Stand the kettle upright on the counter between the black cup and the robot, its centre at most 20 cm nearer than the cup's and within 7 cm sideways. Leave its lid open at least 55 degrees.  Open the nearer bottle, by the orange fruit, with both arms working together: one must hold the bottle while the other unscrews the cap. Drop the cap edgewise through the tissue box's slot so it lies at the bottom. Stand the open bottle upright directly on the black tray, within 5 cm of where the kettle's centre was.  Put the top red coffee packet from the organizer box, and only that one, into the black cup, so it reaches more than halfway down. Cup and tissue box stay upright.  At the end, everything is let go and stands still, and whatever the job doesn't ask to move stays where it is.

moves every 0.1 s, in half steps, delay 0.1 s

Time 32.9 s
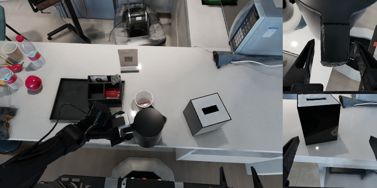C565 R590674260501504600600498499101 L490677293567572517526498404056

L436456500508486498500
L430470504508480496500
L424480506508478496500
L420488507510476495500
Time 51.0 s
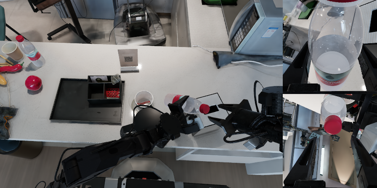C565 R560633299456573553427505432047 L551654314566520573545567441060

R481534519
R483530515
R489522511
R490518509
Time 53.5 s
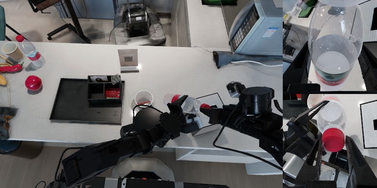C565 R557639302458573554590530531032 L550654315565520573545567441060

R496502504530450464490 L504496496
R500498502515472481490 L504496496
R502494498504492496490 L504496496
R508486492 L504496496
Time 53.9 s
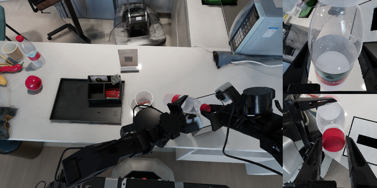C565 R557639301458573553584510553032 L551654314565520573545567441060

R511478487
R513468483 L498502502
R519462481 L492508508
R513474489 L491510511
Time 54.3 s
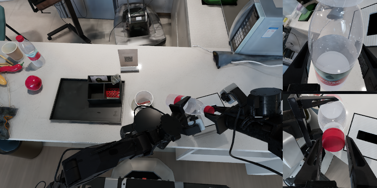C565 R560634298457573553584510553032 L552652312567519572545567441060

R506490496 L492510508
L494508508
L496504506
L498502502
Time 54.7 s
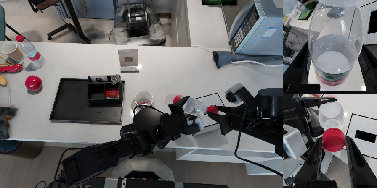C565 R560633297457573554584510553032 L551653313566519572545567441060

hold
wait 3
R512498501504502502490 L488498509500498498490
R522496501508504504490 L477494517498494496490
R542494500514508505490 L456486533498488492490
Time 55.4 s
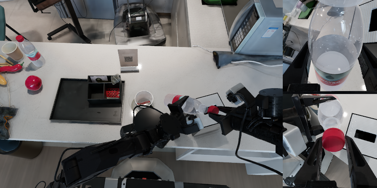C565 R562633297457571555584510553032 L550655315565520573546567441060

R552494499520510505490 L440474541499484488490
R550506505520512505490 L432472546499482486490
R541518512520512505490 L432472544499482486490
R527536522518512505490 L434474542499484488490
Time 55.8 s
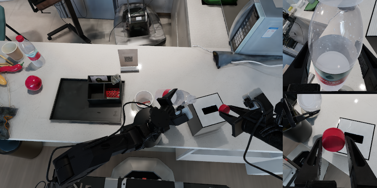C565 R571633299458561568587506549032 L538652323558517580557562446060

R518546527518512507490 L434474544499484488490
R512552529518510507490 L434474544499482488490
R512556529518510505490 L434474544499482488490
R510556531518510507490 L434474542499484488490
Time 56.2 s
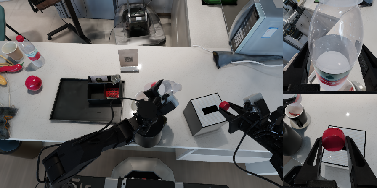C565 R573641306461548578590503543032 L526648331549515586567557452060

R510554531518512507490 L434474544499482488490
R512556531518512505490 L432476540501482486490
R510556531518510505490 L432480536499482486490
R510558529518510505490 L430486530499480488490
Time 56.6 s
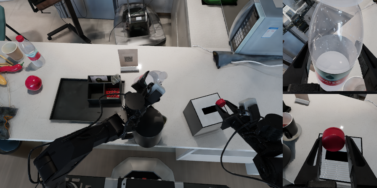C565 R575650312465534587593500537032 L514646339540512591576550460060

R510562528516510505490 L427486526499480488490
R505566518516510507490 L427492518499480486490
R503568510516510507490 L423494516499478484490
R500560502510508505490 L422498510499478484490
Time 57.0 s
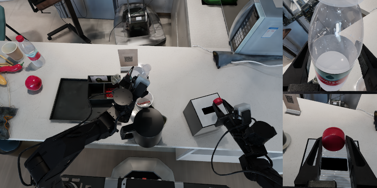C565 R577660317471519594595499530032 L500645343527511596585543471060

R498548498506506504490 L420500507499478486490
R498524498 L420500503499478486490
R498512500 L420500503497478484490
L420502505499478484490
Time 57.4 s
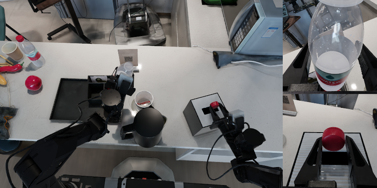C565 R577666317473516595596500528032 L485647344513511598593533483060

L420502505499476486490
L420504505497476486490
L422502502497478486490
L420504503499476486490
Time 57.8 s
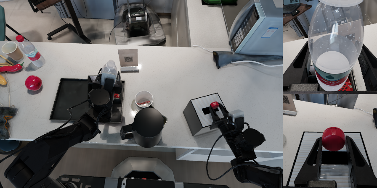C565 R577666317473516595596500528032 L470648345499512599597524498060

L420504503499476486490
L422506504497478486490
L420506505497478486490
L418506503497476486490
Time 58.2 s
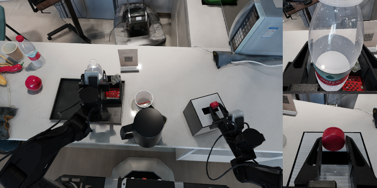C565 R577666317473516595596500528032 L455650346485515598598514513060

L420506503497476486490
L422508504497478486490
L424510504497478488490
L428520504497482490490
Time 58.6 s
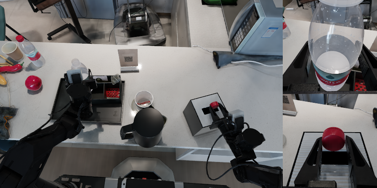C565 R577666317473516595596500528032 L441652347471519594596505528060

L432526504500486492490
L438536504500490494490
L442544505500492494490
L446556505498494496490
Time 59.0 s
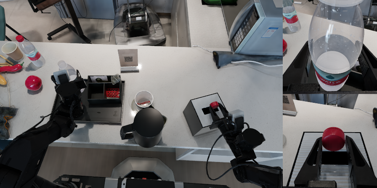C565 R577666317473516595596500528032 L429658347465521591594501535060

L448562505
L450566505
L450568505
L458568504
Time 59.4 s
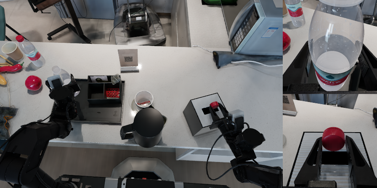C565 R577666317473516595596500528032 L419668348464521591593500537060

L468564504
L482548503
L492542502
L498534502
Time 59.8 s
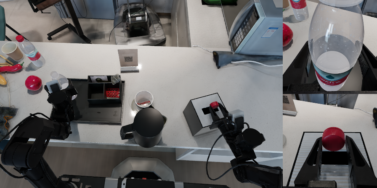C565 R577666317473516595596500528032 L415677349463521591593500538060

L500534500
L500530500
L500524500
L500520500
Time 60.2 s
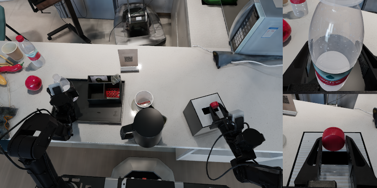C565 R577666317473516595596500528032 L415682349463521591593500537060

L500518500
L500518502
L500518502
L500512500
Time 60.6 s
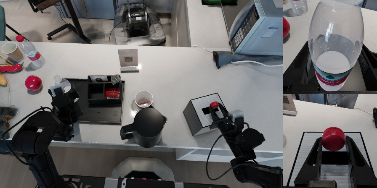C565 R577666317473516595596500528032 L415685349463521591593500537060

L500510500
L500510498
L502510498
L502508500
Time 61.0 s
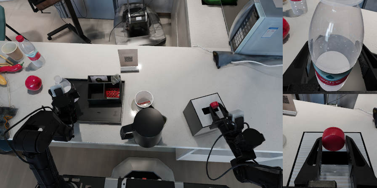C565 R577666317473516595596500528032 L415684349463520591593500537060

L500508500
L500508500
L500508498
L502506500
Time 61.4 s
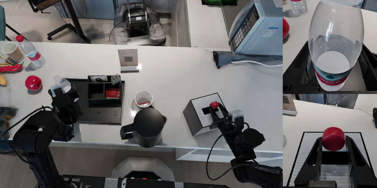C565 R577666317473516595596500528032 L415684349464520591593500537060

L502504500
hold
L500504500
hold
R500512498 L500504500498500500540
R500524498 L500502500498500500540
R500536496 L500502500500500500535
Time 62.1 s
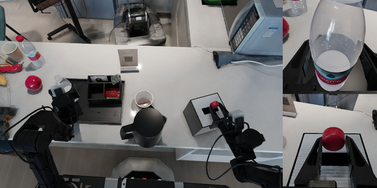C565 R577667317473514595596500527032 L415686349464522591593501537085

R500538496 L500494500502500500516
R500530498 L507490484
R500524498 L512484467
R500512498 L519476451
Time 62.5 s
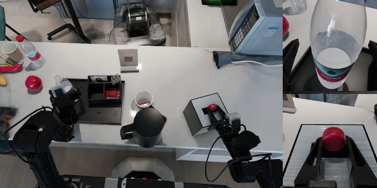C565 R577672317473515595596500527032 L416686346464523591593501537101

R500506498 L523468443
R500502500500498500525 L523456445
R500502500500498500525 L521446449
R500502500500498500521 L516436461
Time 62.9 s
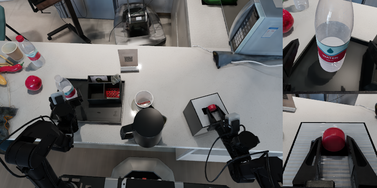C565 R577673317472515595596500528052 L420680337464523590593501537101

R500502500500500500505 L510434471
L505452486506500500500
R500486500 L502470494506500500500
R500472500 L500490498
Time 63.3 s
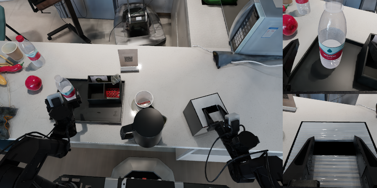C565 R577674316472517594596501528056 L421672333464522591593500536101

R500458500 L500496498
R500468502 L498496500
R500478502 L500496500
R500480502
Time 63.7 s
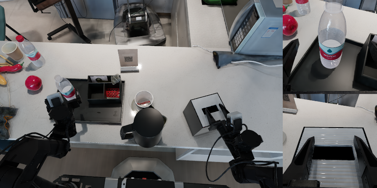C565 R577669316472517595596501528056 L421672333464522591593500536101

R500476500
R500474502
R500476502
R500476502
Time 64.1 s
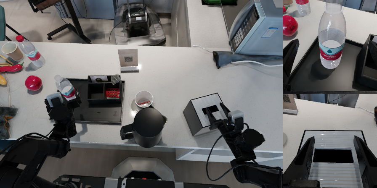C565 R577666316472517595596500528056 L421672333464522591593500537101

R500482500
R500488500
R500494502
R500494502
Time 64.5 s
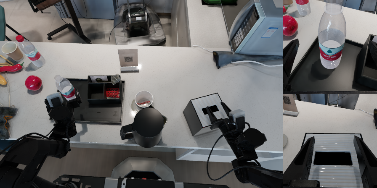C565 R577664316472516595596500528056 L421672333464521591593500537101

R500494502
hold
hold
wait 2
R492498498498492498460
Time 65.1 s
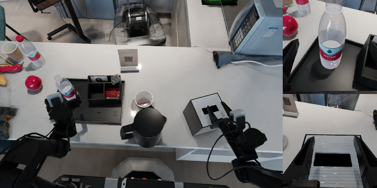C565 R577664316472515595596500528056 L421672333464521591593500537101

R484496497498486498460
R472486494498474496460
R461484492498466494477
R460482494498464494493
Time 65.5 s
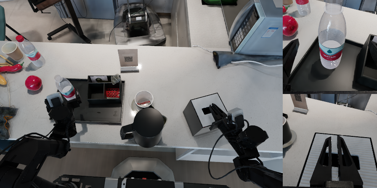C565 R571663315457519588590499544000 L421672333464521591593500537101

R460484494498464494500
R459488492496464494500
R459492490496464492500
R457498490496464494500
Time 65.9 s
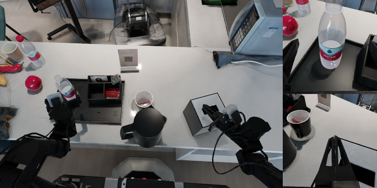C565 R562660313436524573575497566000 L421672333464521591593500537101

R455504491496462494500
R455510491494462494500
R455510491494462494500
R453510491494462494500
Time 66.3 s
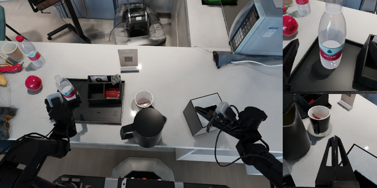C565 R554661310421529554555496583000 L421672333464521591593500537101

R453512489494462494500
R453512489494462494500
R457510490494464496500
R472506496496476498500
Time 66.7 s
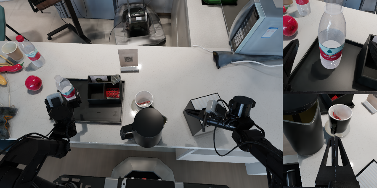C565 R546663308411534531532497595000 L421672333464521591593500537101

R478506495496482498500
R478506493498480498500
R476506493498482498500
R480506497496486498500
